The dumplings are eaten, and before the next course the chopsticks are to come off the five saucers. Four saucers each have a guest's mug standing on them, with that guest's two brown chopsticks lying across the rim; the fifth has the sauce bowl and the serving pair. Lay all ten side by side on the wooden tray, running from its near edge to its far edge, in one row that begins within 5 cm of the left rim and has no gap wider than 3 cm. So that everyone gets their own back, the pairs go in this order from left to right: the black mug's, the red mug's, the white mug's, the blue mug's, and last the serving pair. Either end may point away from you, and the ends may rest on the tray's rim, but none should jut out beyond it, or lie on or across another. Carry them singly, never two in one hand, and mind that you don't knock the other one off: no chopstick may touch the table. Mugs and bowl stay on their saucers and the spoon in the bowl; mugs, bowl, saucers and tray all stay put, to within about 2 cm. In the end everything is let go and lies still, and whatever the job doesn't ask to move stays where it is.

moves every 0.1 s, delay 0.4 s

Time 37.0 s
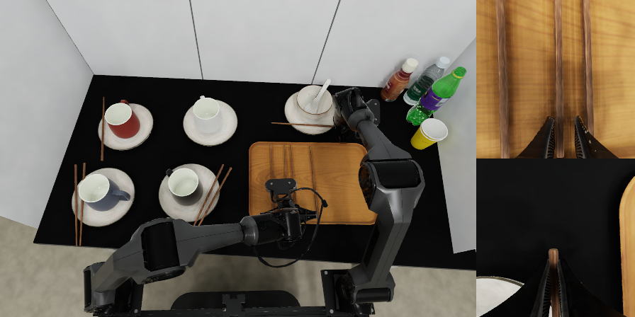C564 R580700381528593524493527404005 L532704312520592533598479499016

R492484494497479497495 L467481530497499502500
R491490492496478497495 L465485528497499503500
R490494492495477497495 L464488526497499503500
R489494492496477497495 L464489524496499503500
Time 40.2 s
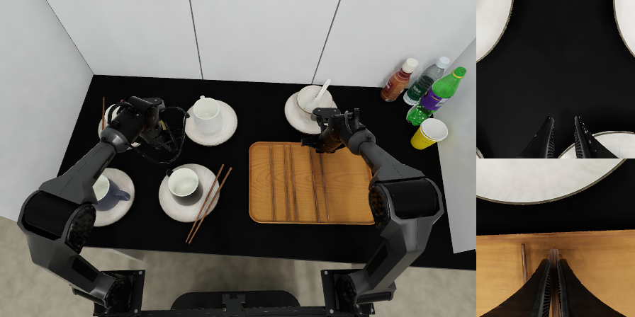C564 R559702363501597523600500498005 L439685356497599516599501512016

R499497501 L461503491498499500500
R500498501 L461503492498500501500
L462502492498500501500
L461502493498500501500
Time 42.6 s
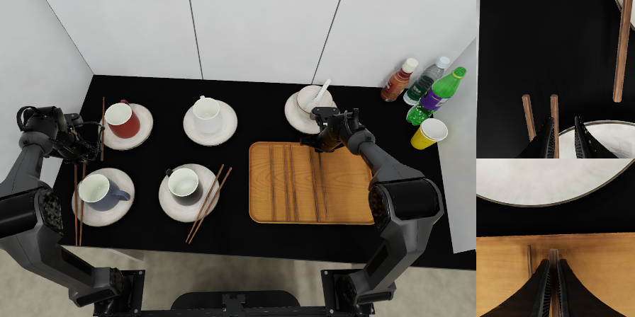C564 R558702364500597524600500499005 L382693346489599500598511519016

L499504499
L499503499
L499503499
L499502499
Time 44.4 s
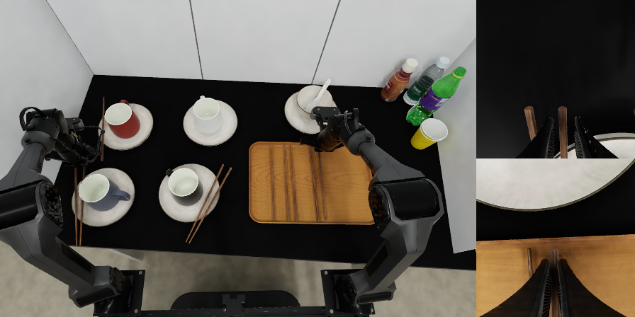C564 R558702364500597526600501497005 L380698346490599495598511518016

R502508498 L498502500
R502508497
R502508498
R502508498
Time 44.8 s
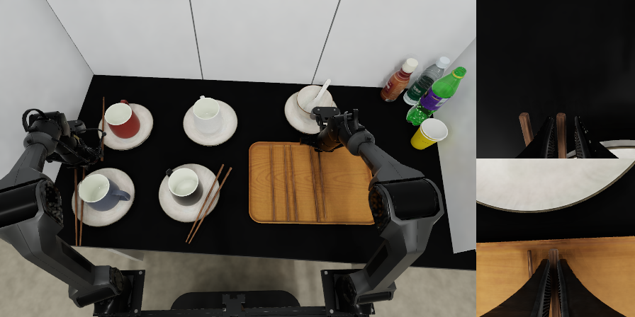C564 R558702365500596527600501497005 L380701345490599495598511517016

R502508498
R501506498
R501503499
hold
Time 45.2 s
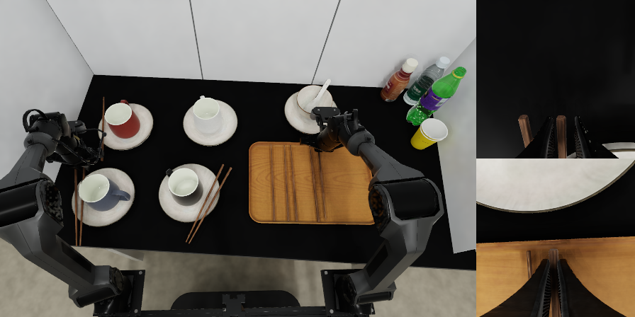C564 R559702365500596526600500497005 L379701345490599495598511518016

hold
hold
R500500500500500500514 L500500500500500500484
R500500500500500500511 L500500500500500500484
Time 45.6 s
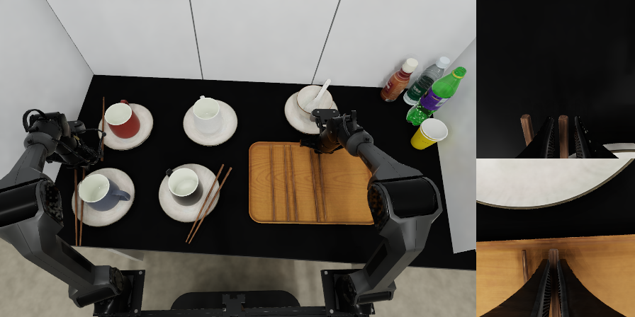C564 R559704364501597525600500497005 L379701345490599494598511518016

R500500500500500500507
hold
hold
hold
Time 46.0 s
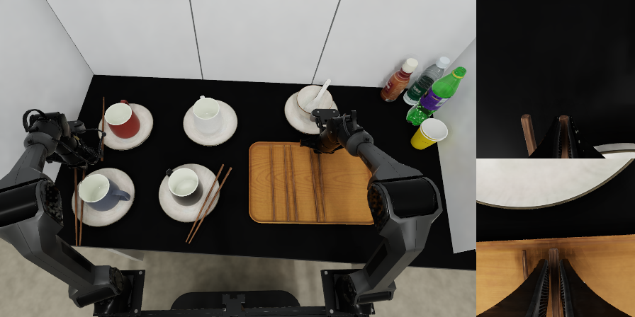C564 R559704364501597525600500497012 L379701345490599494598511518005

R501493500 L500491500
R502486500 L500482500
R509478498501502500500 L503478504501507501496
R516471496503503501500 L507476508502513502496
R525469494505504501500 L512480510503520503496
R530471492505504500500 L516484511502524504496
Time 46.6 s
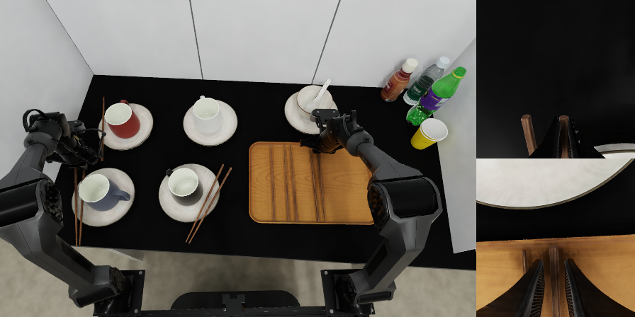C564 R559704364501597525600500497016 L379701346489599495598511519005

R531477488505504500500 L518487511502526504496
R531479487505504500500 L518489510502527504496
R530480487506504500500 L519490510502527504496
R530479489507504500500 L520490510502527504496
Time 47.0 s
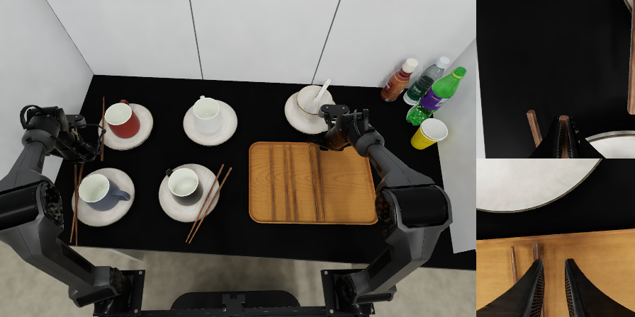C564 R564697363502596529600500494016 L380696348487599498599513507005

R530478491508504500500 L522490509502527504496
R530477491508504500500 L523489509502527505496
R530477491508505500500 L524489509501527505496
R529476491508505500500 L525489509501526505496
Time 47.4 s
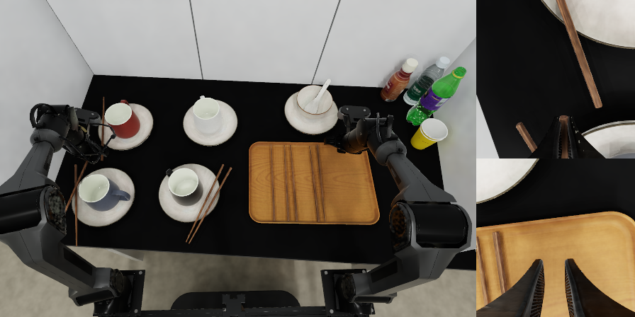C564 R575691359505594533599499489016 L386693350484599503597516480005

R529476492509505500500 L527489508501526504496
R529476492509504500500 L529489507502526504496
R529476491509504499500 L532488507502527504496
R529477490509505499500 L534488506501527504496
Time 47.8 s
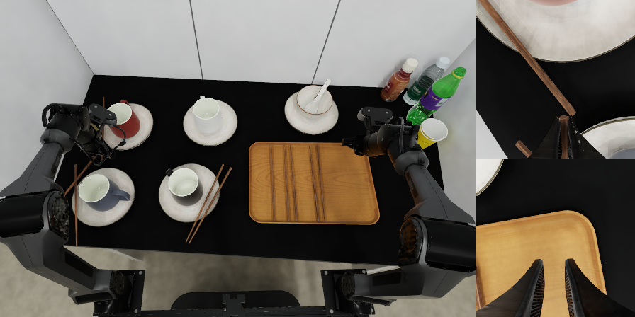C564 R586685355508592539599499484016 L392691353481598508586520453005

R529477490509505499500 L537487505501527504496
R529477490508505499500 L540486504501527503496
R527478490508504498500 L542485502502526503496
R524479491508504498500 L544485500502525502496
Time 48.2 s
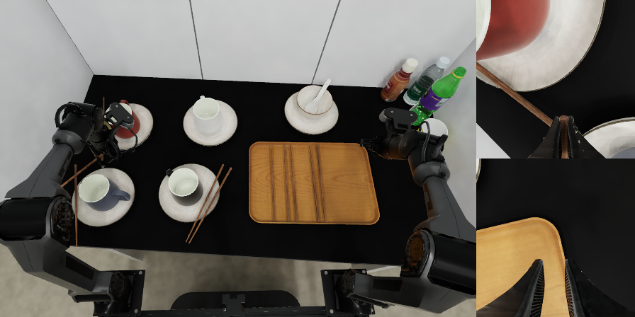C564 R596679352511588546598499478016 L401689355481597514569523432005

R514484495506502499500 L545484499501523502496
R506489498504501500500 L545485497501522501496
R501493500 L545485494501521501496
R500493501 L545485492500520501496
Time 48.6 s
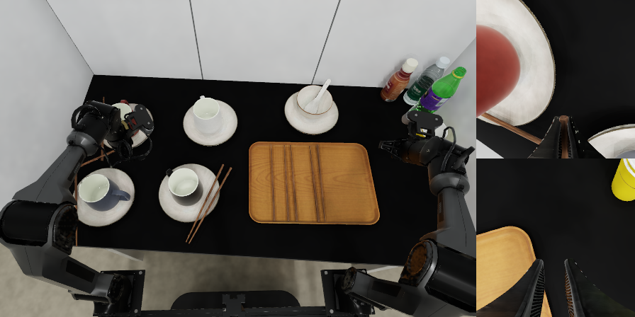C564 R605674348515584551596500472016 L414686356483597519546525415005

R500493500 L545485491500519500496
R500493500 L545485490500519500496
R500494501 L545486488500519500496
R500496501 L545486487500518499496
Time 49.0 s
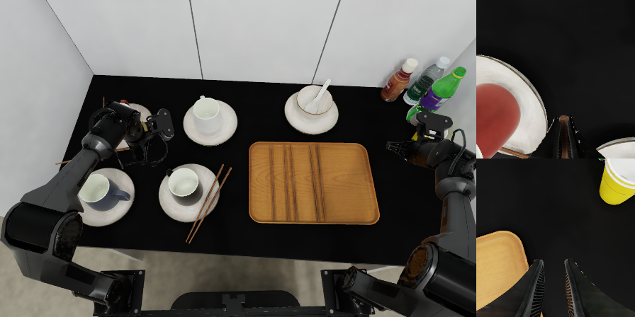C564 R608672347516583553596500471016 L428684355486596524524526407005

R500498500 L545487485499518499496
R500498500 L545488484499518499496
L545490483499519500496
L545492483499519500496
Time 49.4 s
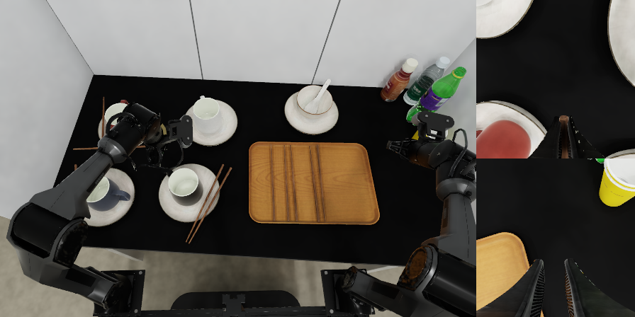C564 R608671347516582554596500471016 L442681353490596526504526404005

L545494483499519500496
L545496482499519501496
L545498482499520501496
L545498481499520501496
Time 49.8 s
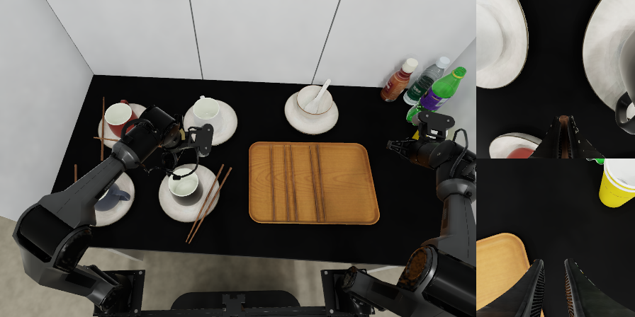C564 R608671347516582555596500471016 L456677349496596528485527405005

L544499481499521501496
L544500481499520501496
L544501481499521501496
L544502480499520501496
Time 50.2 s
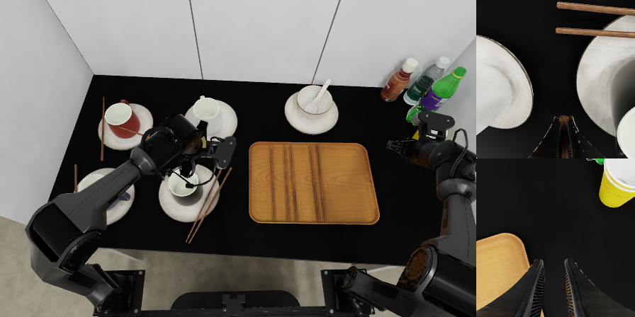C564 R608671347516582555596500471016 L470676344500596529465527410005

L543503480500521501496
L543504479500521501496
L543505479499521500496
L544505480499521500496
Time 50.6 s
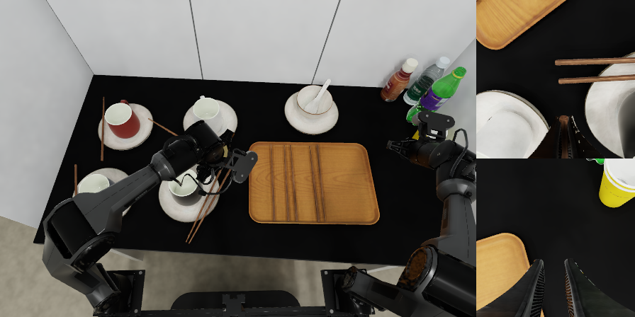C564 R608671347516582555596500471016 L484677339505596528446527420005

L544506480499520499496
L544506479499520499496
L544507478499521499496
L544508478499521499496
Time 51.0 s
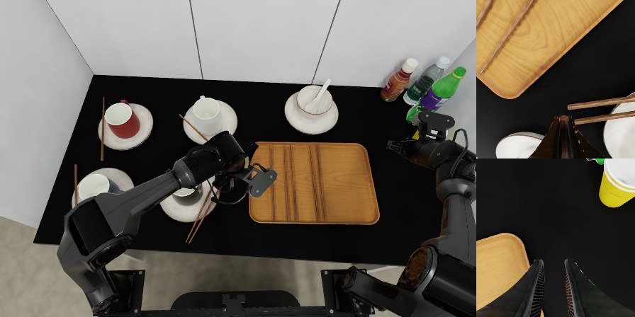C564 R608671347516582555596500471016 L497679334509596526430525434005

L543509478499521499496
L542510477498521498496
L541512476498521498496
L540513476497521498496
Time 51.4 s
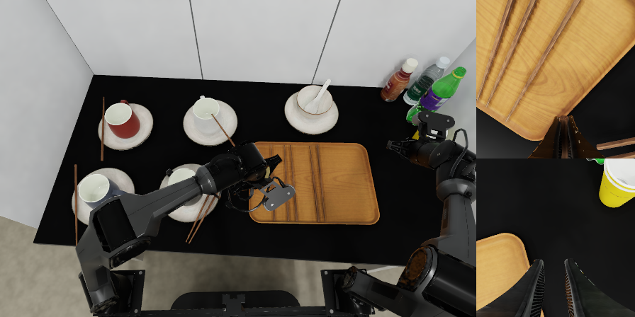C564 R608671347516582555596500471016 L510683328514596523417524450005

L540514476497521497496
L538514475497521497496
L526508481498515498496
L523508482498513498496
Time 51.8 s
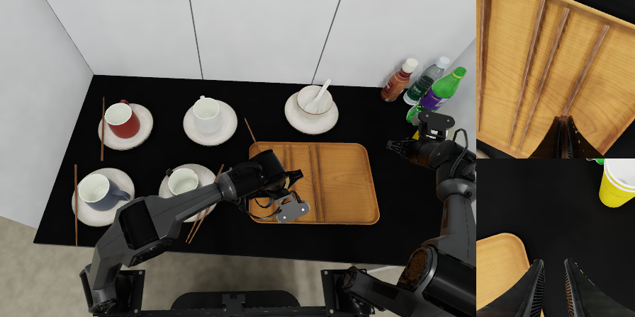C564 R608671347516582555596500471016 L523688322519596518408524469005

L520508483498512497496
L519509483498512498496
L517507485498510498496
L515506487498508498496
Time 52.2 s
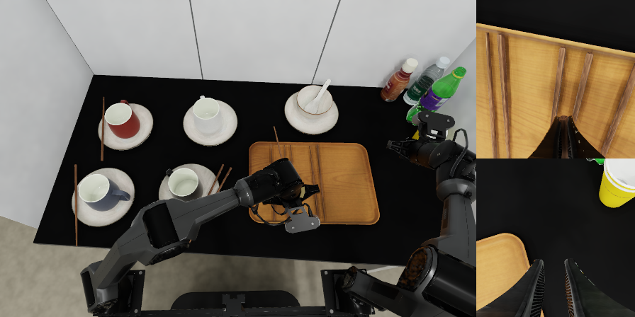C564 R608671347516582555596500471016 L533694317524597511404525486005

L512504489498506498496
L509504490499506498496
L509503490499505498496
L509503490499505498496
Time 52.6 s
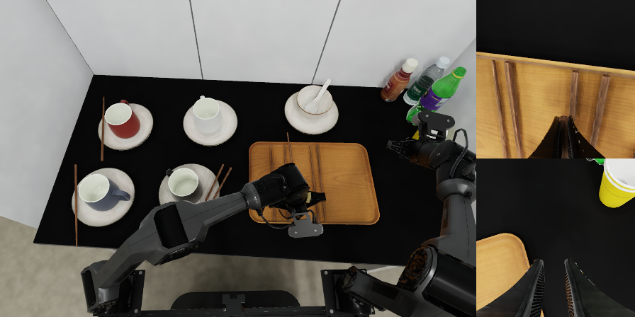C564 R608671347516582555596500471016 L538698314525596507403526495005

L508505490499505498496
L508504490499505498496
L507501492499504498496
L504500492499503499496
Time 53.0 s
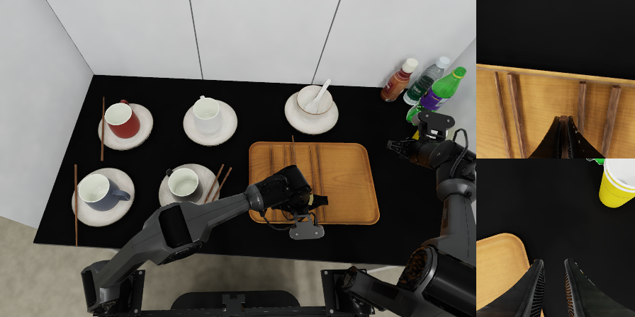C564 R608671347516582555596500471016 L539700313526596505404526499005

L503499492
L504498493
L503498493
L503498493
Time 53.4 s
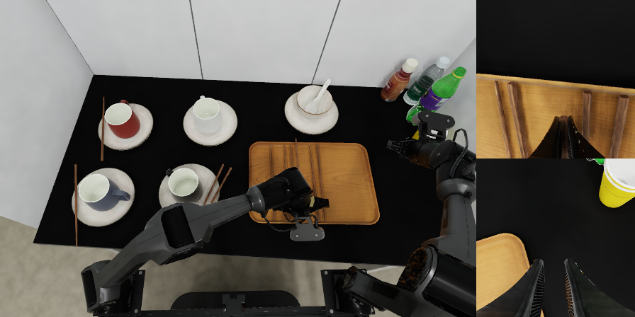C564 R608671347516582555596500471016 L541702312527596505404527501005

L503498494
L502498496
L501498498
hold
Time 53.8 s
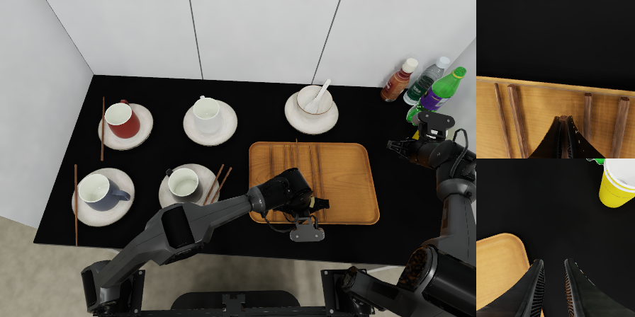C564 R608671347516582555596500471016 L541702312527596504404527501005

hold
hold
L500502500
L500505500
